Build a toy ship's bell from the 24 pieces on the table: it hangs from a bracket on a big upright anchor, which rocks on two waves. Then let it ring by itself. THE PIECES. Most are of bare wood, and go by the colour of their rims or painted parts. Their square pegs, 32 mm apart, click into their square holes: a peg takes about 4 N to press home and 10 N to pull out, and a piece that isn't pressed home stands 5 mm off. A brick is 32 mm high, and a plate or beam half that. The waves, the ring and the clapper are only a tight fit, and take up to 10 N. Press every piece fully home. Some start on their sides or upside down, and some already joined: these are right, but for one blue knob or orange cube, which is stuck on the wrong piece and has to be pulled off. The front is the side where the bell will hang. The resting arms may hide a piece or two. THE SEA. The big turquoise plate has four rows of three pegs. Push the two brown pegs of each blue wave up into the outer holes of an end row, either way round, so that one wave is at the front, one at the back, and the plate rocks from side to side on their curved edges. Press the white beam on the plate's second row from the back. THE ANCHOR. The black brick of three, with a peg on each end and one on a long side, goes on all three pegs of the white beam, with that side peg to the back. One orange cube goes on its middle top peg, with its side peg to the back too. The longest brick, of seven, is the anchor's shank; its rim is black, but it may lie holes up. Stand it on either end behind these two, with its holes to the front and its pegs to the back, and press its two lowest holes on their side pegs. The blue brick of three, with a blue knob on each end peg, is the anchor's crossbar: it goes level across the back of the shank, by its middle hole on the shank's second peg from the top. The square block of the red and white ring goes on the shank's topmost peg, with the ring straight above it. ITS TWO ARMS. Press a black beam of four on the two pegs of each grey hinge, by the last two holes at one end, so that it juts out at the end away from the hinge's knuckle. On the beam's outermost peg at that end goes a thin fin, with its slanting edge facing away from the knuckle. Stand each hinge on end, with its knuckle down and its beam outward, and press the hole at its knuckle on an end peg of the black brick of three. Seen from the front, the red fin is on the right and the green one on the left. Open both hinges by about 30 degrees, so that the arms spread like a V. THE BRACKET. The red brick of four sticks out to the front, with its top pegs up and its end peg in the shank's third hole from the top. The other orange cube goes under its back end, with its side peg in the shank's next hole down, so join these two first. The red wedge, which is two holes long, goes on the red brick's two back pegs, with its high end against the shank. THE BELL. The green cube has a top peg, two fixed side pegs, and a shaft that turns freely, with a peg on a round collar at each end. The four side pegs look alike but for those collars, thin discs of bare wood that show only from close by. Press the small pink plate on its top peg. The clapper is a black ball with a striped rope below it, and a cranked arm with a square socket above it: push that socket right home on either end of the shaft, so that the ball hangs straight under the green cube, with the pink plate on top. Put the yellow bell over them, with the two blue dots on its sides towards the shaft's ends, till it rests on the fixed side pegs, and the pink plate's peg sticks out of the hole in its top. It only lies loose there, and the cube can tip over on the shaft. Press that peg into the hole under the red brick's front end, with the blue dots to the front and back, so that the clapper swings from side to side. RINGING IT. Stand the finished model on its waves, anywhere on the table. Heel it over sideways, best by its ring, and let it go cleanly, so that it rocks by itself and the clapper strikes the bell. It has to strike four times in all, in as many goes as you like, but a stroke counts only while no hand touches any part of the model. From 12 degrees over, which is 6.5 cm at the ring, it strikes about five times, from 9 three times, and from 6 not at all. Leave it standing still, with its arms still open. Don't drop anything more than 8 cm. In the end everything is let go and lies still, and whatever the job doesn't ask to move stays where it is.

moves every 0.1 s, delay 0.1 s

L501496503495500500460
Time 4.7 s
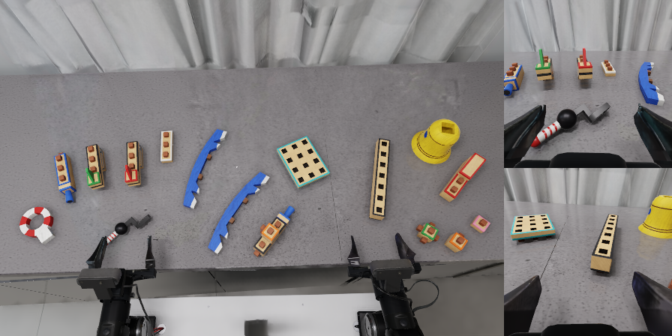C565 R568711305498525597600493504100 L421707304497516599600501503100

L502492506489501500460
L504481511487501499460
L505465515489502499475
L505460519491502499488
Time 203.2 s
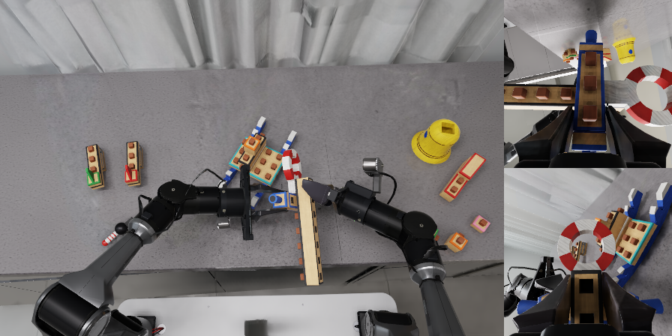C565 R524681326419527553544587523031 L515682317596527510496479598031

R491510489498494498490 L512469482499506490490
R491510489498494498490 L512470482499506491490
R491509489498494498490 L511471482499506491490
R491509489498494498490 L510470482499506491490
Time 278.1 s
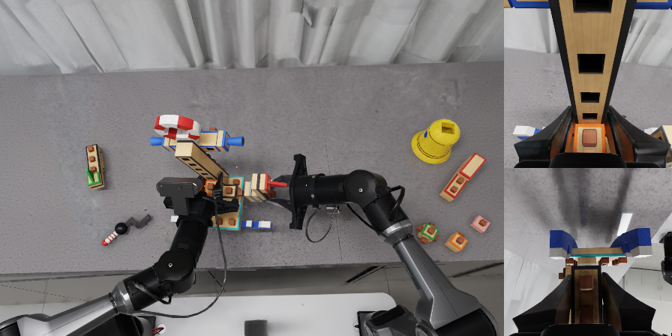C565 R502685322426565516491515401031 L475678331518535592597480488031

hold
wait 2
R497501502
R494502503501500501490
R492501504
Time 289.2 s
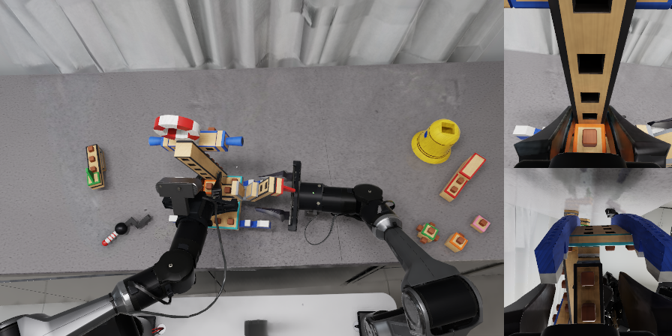C565 R498688324402517513490515402068 L474678332517535592598481489031

R498501497 L503501500
R512499495 L503501499
R526496494500500498500 L502501499
R535495493501503496500 L502501500
R536494490501504495500 L502501500
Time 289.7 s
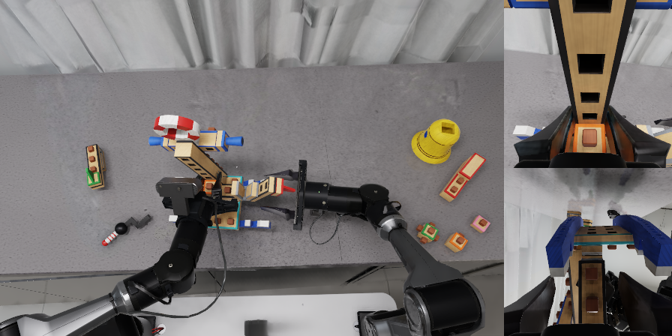C565 R502687325403518516487516402069 L474678332517535592598481489031

R529491490503502493500
R523488492505499491500
R519485496508497487500
R517483501511496484500
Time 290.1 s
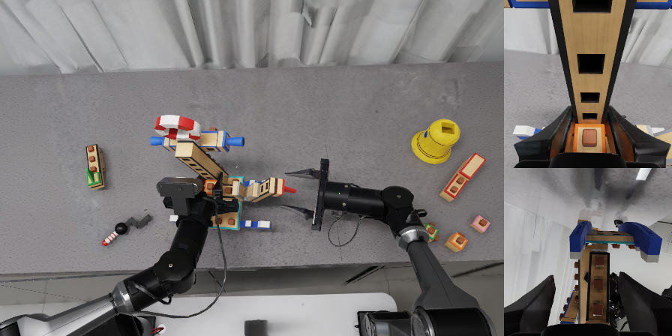C565 R513685325406527522484523404069 L475678331518535592597481488031

R517485505512495482500
R518489508512496480500
R519492511513497480500
R520494513513499480500
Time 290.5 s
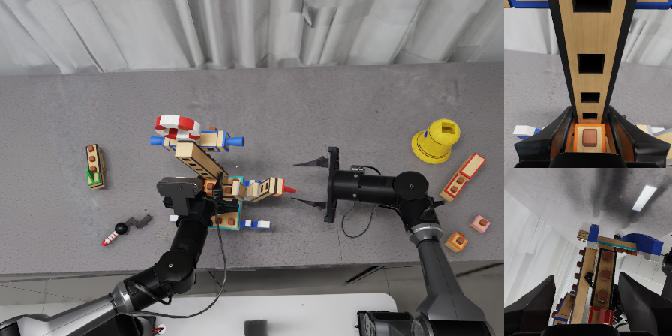C565 R518679328412541523494540408069 L475678331518535592597481488031

R521495515514500480500
R523496518514501479500
R524497520515502480500 L508502513499499502490
R524498523516502480500 L515503525498498504490
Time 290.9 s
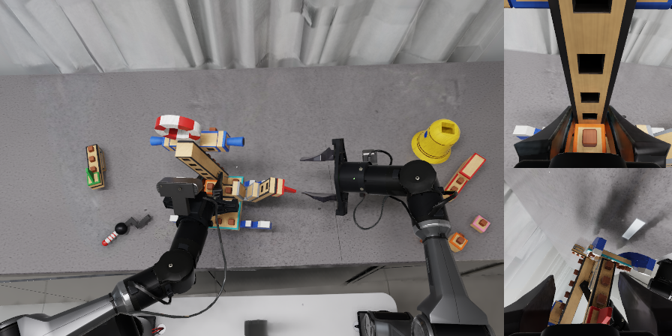C565 R523677330420555525509552415069 L475678332518535592597481488031

R520499522513503485500 L516503525498498504490
R520499523514504485500 L517503528497498504490
R521500525515504484500 L517502531497498504490
R519500525514504486500 L514500527497498502490
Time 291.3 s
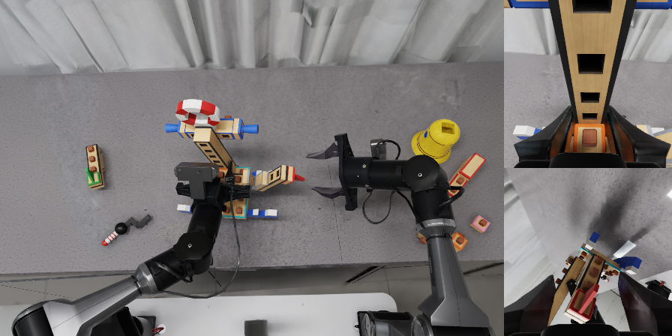C565 R527677332428564529520558421069 L480681341514539591599487490031

R521499528516504485500 L514500528498498503490
R523498530518504483500 L516498530497497502490
R521498529517505485500 L513496525498498501490
R522498531518505484500 L514495526498498502490
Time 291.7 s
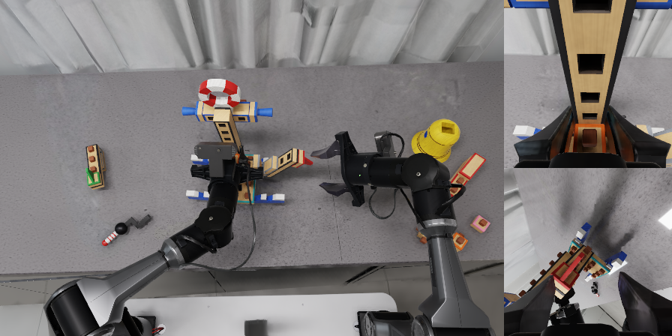C565 R531678334437570533531562428069 L486684352509543590600493493031

R524498532520504483500 L514493529498497502490
R522497530519504485500 L511490524499497500490
R524496531520504484500 L511489525499497501490
R526497532521504482500 L512488527498497501490
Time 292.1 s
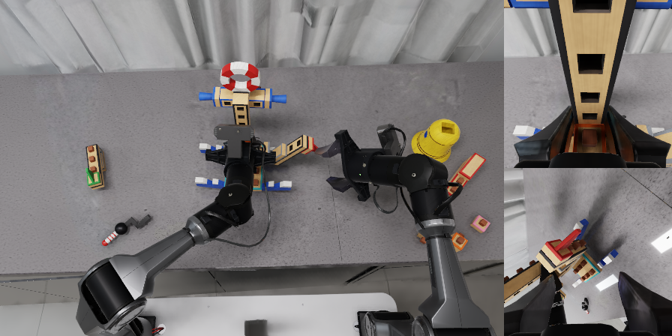C565 R534679338445574539540565435069 L492688362504546589600500496031

R524496529519505484500 L510484522
R526497530521504483500 L510485521500498499490
R527498531522504482500 L510484519500499498490
R524496529520504484500 L508480514501499497490
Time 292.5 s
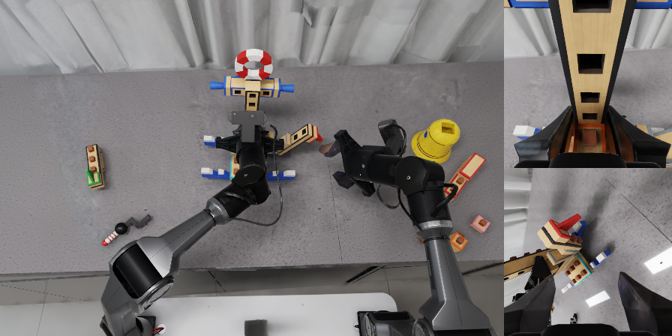C565 R538682341454576546550565444069 L495692371497550587600506500031

R525496530521504483500 L505481507502501496490
R526495530521504482500 L503482502502501495490
R526494529522503483500 L502485501502501495490
R524493528521503484500 L502487500502501495490
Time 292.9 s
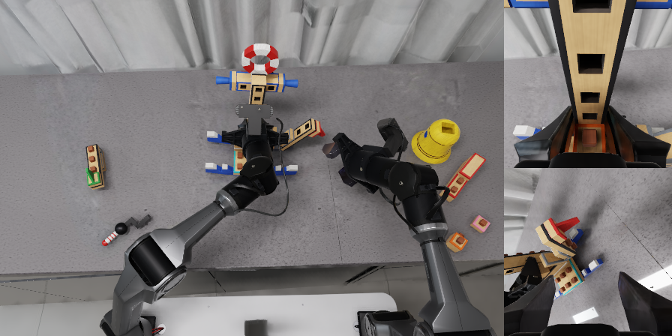C565 R542686344463576553560563451069 L497693375494551586600509501032

R522491527520503486500 L502489498502502495490
R520490526519503487500 L501491498502502495490
R520489525519503488500 L502493498502502495490
R520488525519503488500 L502495497501502496490
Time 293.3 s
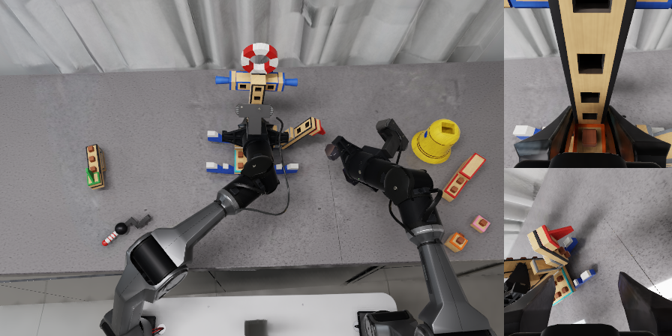C565 R544689346469575558565561456069 L497693376494550586600508502032

R520487525519503488500 L502496497501503496490
R518485524518503489500 L502497497501503496490
R516482522517503491500 L502497497500503496490
R514480521516503492500 L502496497500503496490
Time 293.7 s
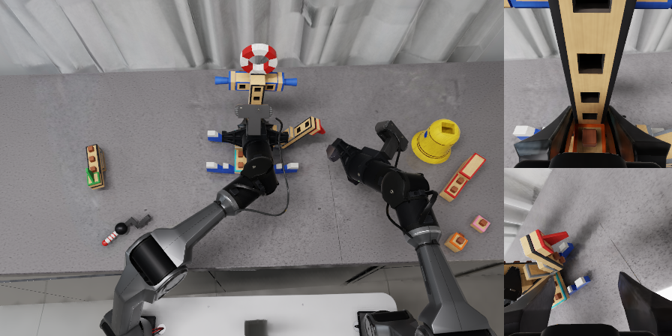C565 R546691348472574561568560458069 L497693376494549587600507503032

R513480520515503493500 L502496496500502496490
R513480520515503493500 L502496496500502496490
R514480520515503494500 L502497496500502496490
R512480518514503495500 L502497496499502497490
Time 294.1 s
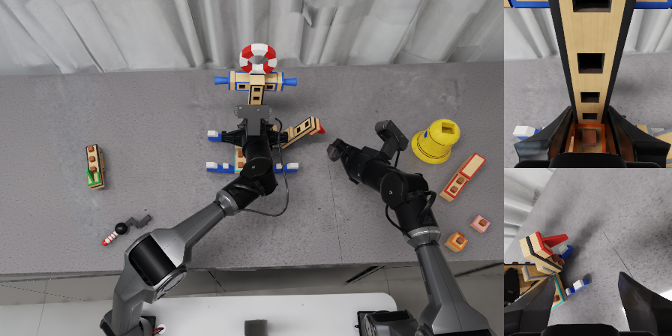C565 R547691348474573563570559460069 L497693376495549587600506502032

R509483516511502497500 L502497497
R507487513509502498500 L502497497
R505489510507502499500 L502497498
R503492508505502500500 L501497498
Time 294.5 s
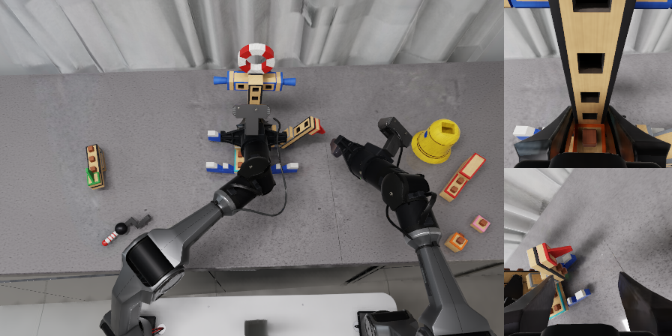C565 R548688351477569568572560464069 L497693376496549587600505501032

R502495505503501500500 L501497498
R501497502 L501497498
L501497499
L501497499
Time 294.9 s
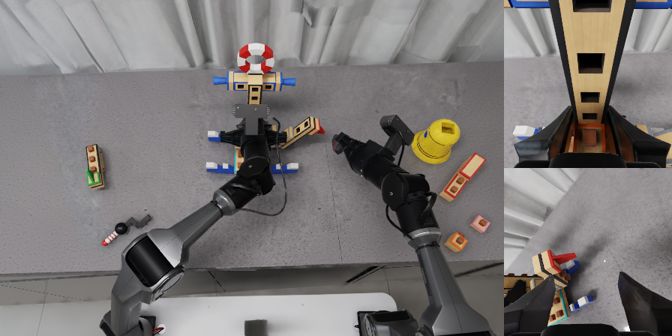C565 R549687353478567571572560465069 L497693376497550587600504501032

L501497499
L501497499
L501497499
L501497499
L500497500
L500497500
L500498500
L500498500
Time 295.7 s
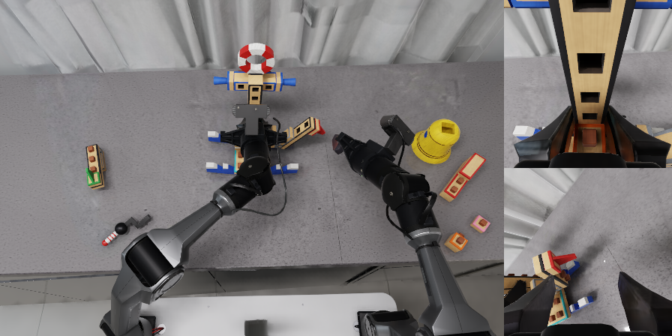C565 R549687353478567571572560465069 L497693376497550587600505501032

L500498500
hold
L500498500
hold
L500498500501500500539
L500498500501500500539
L499500501501500500532
L498511502499500502513
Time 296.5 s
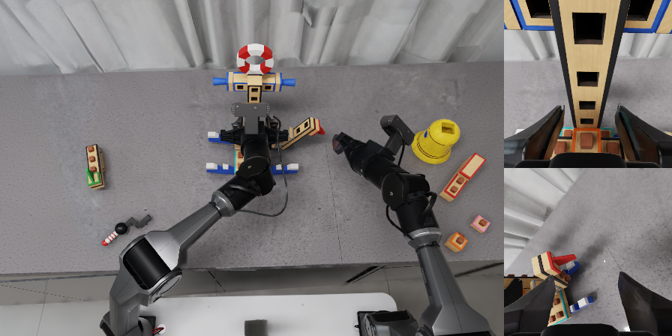C565 R549687353478567571572560465069 L497689375499547588600502501062

L498517503497500503500
L498517502497500503500
L499515502498500503500
L499512501
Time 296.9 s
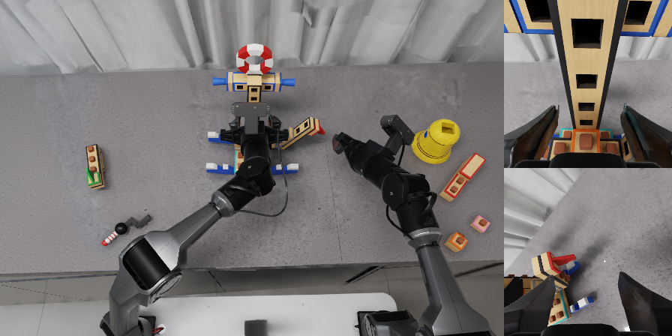C565 R549687353478567571572560465069 L498689375498548588600502501069

R500500500500500500480 L499500489
R500500500500500500480 L499489477
R500500500500500500490 L497480468
L498475463500499500500
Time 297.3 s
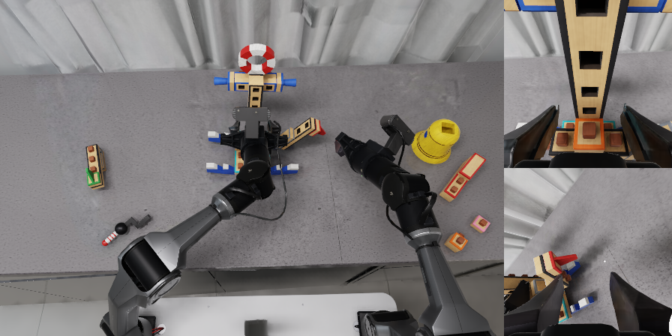C565 R549687353478567571572560465049 L497691372498549587600504500069

R491494502501499497500 L495475464
R481487503502497493500 L491478467
R474484505503496491500 L481488475497497500500
R472487505502496489500 L473495484496496500500
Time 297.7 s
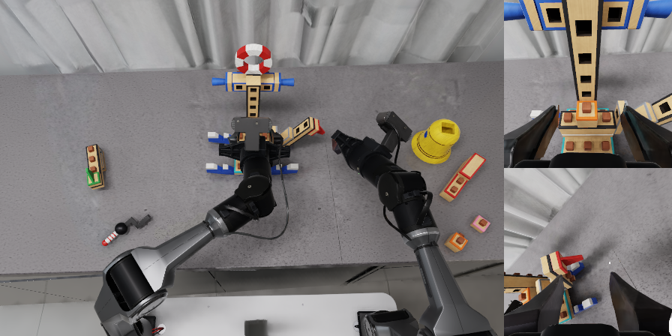C565 R546683353479565573575559469049 L497683361499549587600504499069

R475495505501497489500 L463503492494495500500
R478498505501498490500 L457508497493495500500
R482499504501499491500 L455510501493495500500
R482499505501499491500 L457510502493496499500
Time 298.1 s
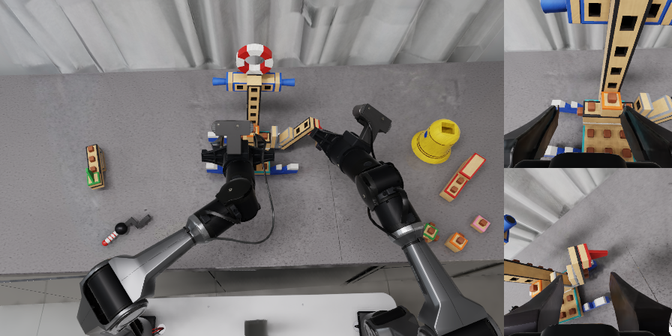C565 R536678354481564574582552476049 L486683358495553585600503503069

R482500505502498490500 L458511502493497499500
R482500505502498490500 L460512502493497499500
R483501505502498489500 L460512501493497499500
R483501505503499489500 L461513501493498499500
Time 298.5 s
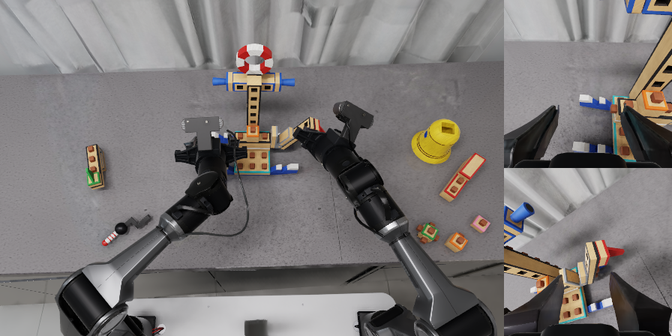C565 R529677355484563576586546480049 L471685358492559581600503508069

R484501506503499489500 L461513502493498498500
R484501506503499489500 L462513502493498498481
R485501506503499489500 L462514503493498498481
R486501505504499488500 L464514503493498498489
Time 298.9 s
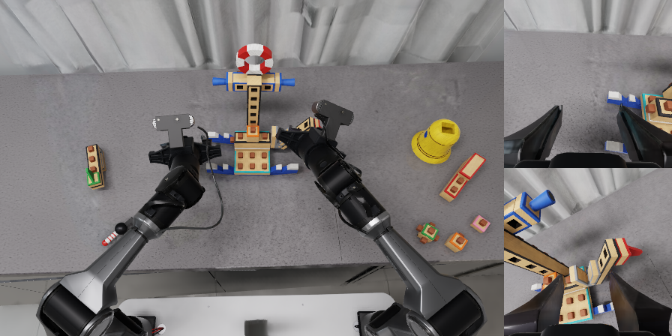C565 R521677357486562577591540485049 L456687358489564576599503512057

R486502505504499488500 L465514503493498497500
R486503505504499488500 L465514503493498497500
R487503506505500488500 L466513504493498496500
R488503506505500487500 L467513505493499496500
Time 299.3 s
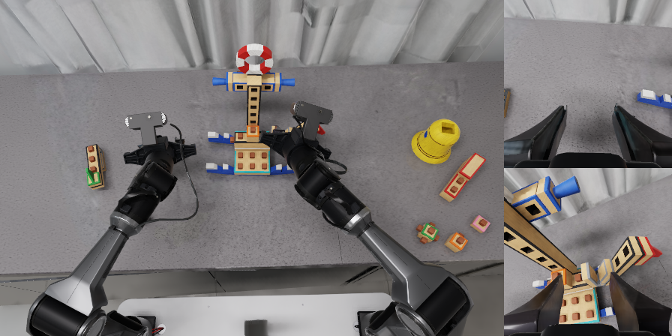C565 R514678358487561578594533490049 L441690358485569571599503517051

R489503506505500487500 L467513505493499495500
R489502505505500487500 L468512506494499495500
R490502505506501488500 L468511506495498495500
R490503506506501487500 L468510507495498495500
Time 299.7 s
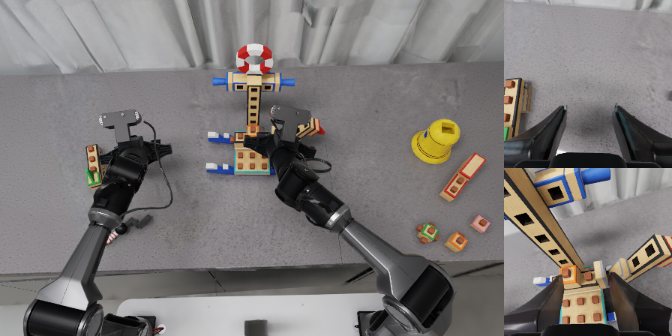C565 R506680359489559580597525495049 L426693357484575564598504520051

R491503506506501487500 L468510509496498495500
R492504506506501487500 L468510510495498494500
R494504507507501488500 L467512511495498494500
R496503507507502488500 L468512511495497494500
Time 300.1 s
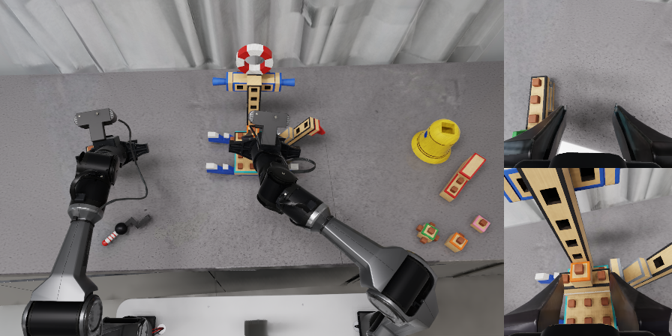C565 R499684360491557582599516499049 L412695357482579559597505523051

R498503509507502489500 L468512511495497493500
R500501510507502491500 L469511511496497493500
R504500510506503492500 L473509512497498493500
R505496509506503493500 L482508512498498493500
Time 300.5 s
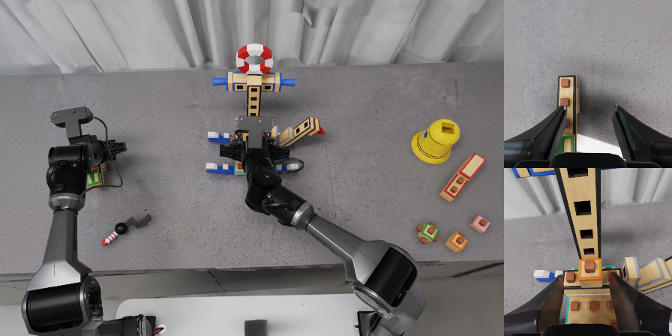C565 R494690362493556583599510502049 L398698357480583551596506527051

R508491506506503494500 L488508513500499493500
R510488503506503495500 L492509513501499493500
R511486502506503495500 L495509513501499493500
R512486501505503495500 L497507514501499494500
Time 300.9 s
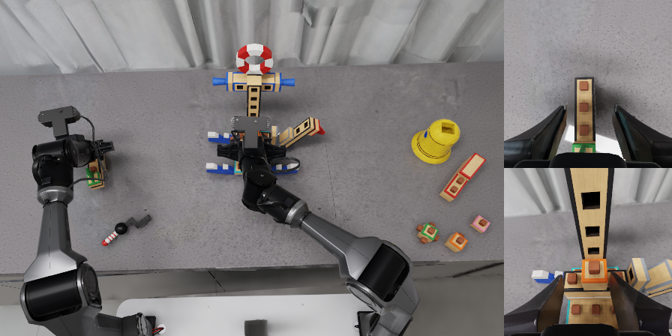C565 R493692364493555583600508503049 L391700357481586548596506527051

R512486501505504495500 L499506513502499494500
R512487501505504495500 L500505513503498493500
R512488501505503496500 L501505512503498493500
R510490501503503497500 L501504513503499493500
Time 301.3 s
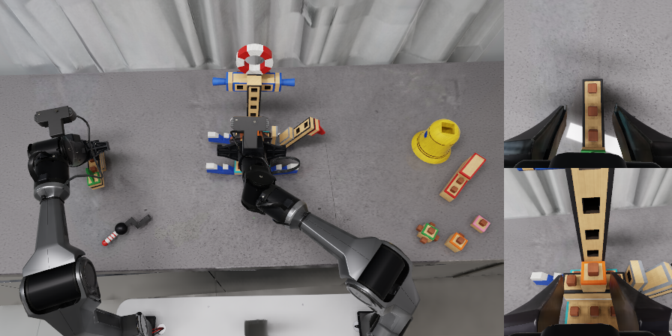C565 R494691364495554584600506502049 L387702357480587546596507528051

R507493500502502498500 L501504513503499494500
R505497499 L504503512503499494500
R502498500 L507502512503499494500
L508501511504499494500
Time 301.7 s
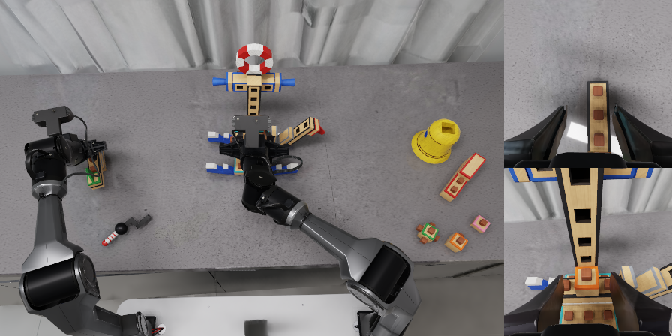C565 R495689364498552586600504500049 L386703358480587545596507528051

L508500511504499494500
L508500511504499494500
L508501511504499494500
L507500509503499494500
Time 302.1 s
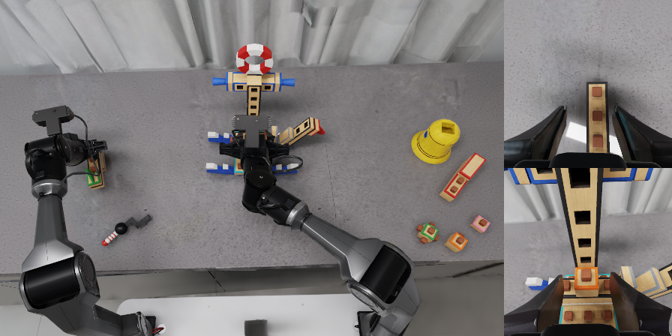C565 R495688364498552586600504500049 L386703359482587545596505528051

L504499507503499496500
L502498505502500498500
L501498503
hold
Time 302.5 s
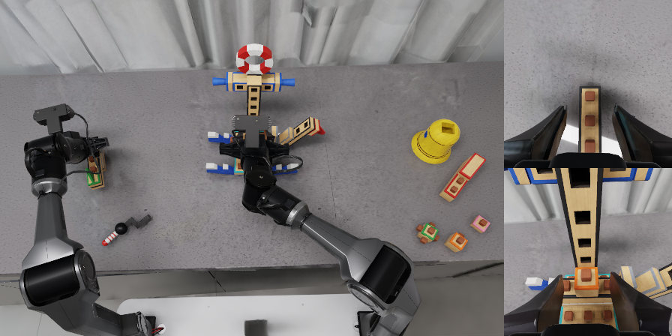C565 R495688364498552586600504500049 L387703361485587547596501529051

hold
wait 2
R500504509 L498507504
R499508517501500500500 L497514507
R499508518 L498514507
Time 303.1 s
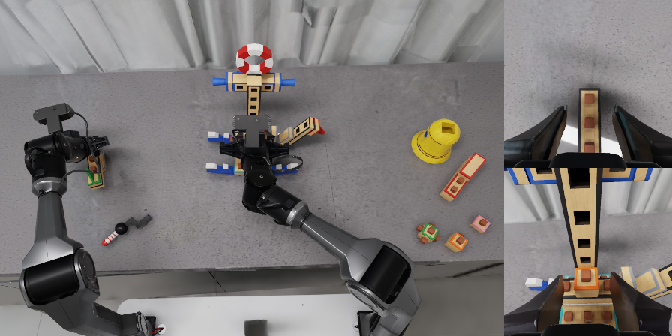C565 R496688365498551586600504500049 L387704362485587548596501529051

R497510518 L498514506
R496509517 L499514504
R497507516 L499514503499499500500
R497506514 L500513502
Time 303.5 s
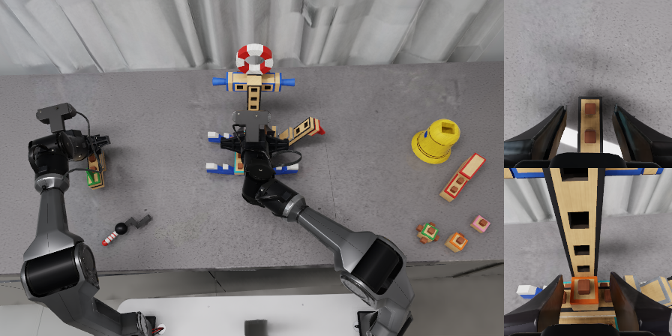C565 R496692370499551586600503499049 L386708364484586548596501529051

R498504512 L501511501
R497504511 L500510501
R497503511 L499510501
R497503510 L499510501
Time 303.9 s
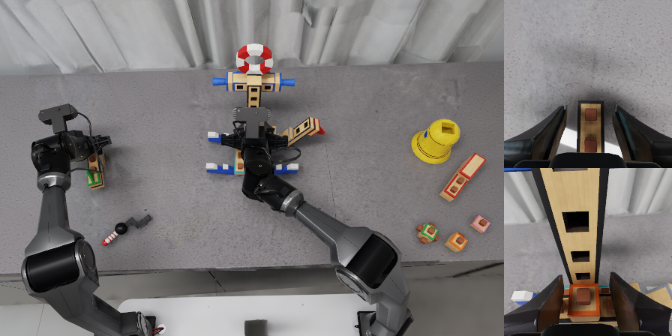C565 R496694373499551586600504499049 L385710366484586548595500530051

R498502508 L500508500
R498501506 L501506499
R498500505 L501505498
R498499504 L500504497
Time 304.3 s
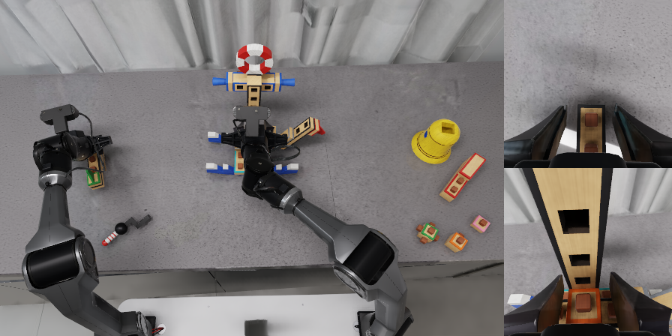C565 R496695375499551586600504499049 L385712367484586548595500530051

R498498504 L500503497
R498498503 L501503497
R497498503501498500460 L501503497499500500460
R498499502501499500460 L501502497499500500460
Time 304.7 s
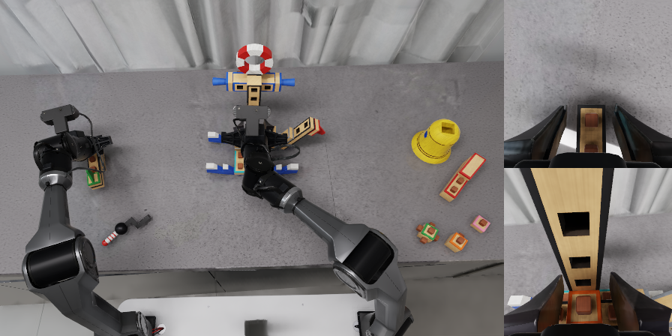C565 R495695375499551586600504499042 L385713367484586548595500530044

R499499502500499500465 L501500498500500500464
R500500501500500500469 L500500498500500500470
R500500501500500499469 L501500498500500500470
R500500501500500500469 L501500499500500500470
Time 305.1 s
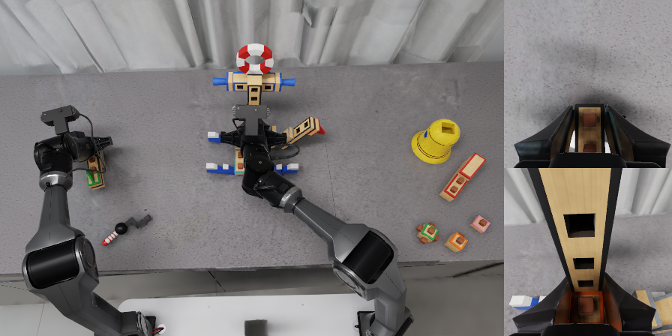C565 R495695375498551586600504500031 L385713366484586548595500531031

hold
hold
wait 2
R501492500 L502487498
R501483500 L504473498499499499490
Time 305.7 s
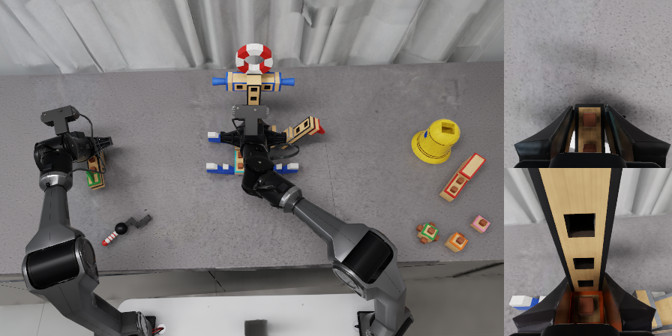C565 R495695376498551586600504500031 L385713366484586548595500531031

R504480497501500501490 L511462496498497496490
R506476494 L517453497499495494490
R507474493503499501490 L518458497499495494490
R512473489504499502490 L524462494500494492490
